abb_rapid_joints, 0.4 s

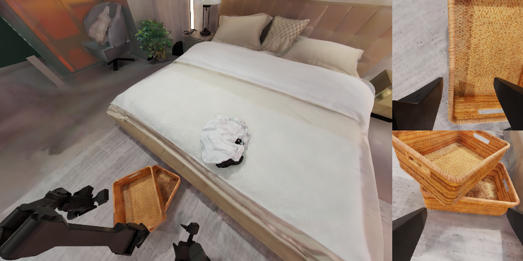R joints 66 143 27 80 -24 -28, 83 108 336, -7 84 -53, 97 19 18, 85. L joints 105 118 64 -42 2 42, -73 555 389, 7 -8 -99, 89 -45 10, 54. Camera 238 92 1154, 45 34 -82, 59 -81 -1
T_ROB_R: MoveAbsJ [66.3,143.3,27.3,80.1,-23.7,-28.3], vmax, fine, tool0;
T_ROB_R: g_MoveTo 84.8;
T_ROB_L: MoveAbsJ [105.0,117.5,64.0,-41.6,2.5,41.5], vmax, fine, tool0;
T_ROB_L: g_MoveTo 53.7;

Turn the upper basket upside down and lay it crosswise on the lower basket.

T_ROB_R: MoveAbsJ [67.0,154.1,30.3,83.0,-23.7,-20.7], vmax, fine, tool0;
T_ROB_R: g_MoveTo 86.0;
T_ROB_L: MoveAbsJ [112.1,125.1,60.7,-31.3,3.3,50.2], vmax, fine, tool0;
T_ROB_L: g_MoveTo 55.0;
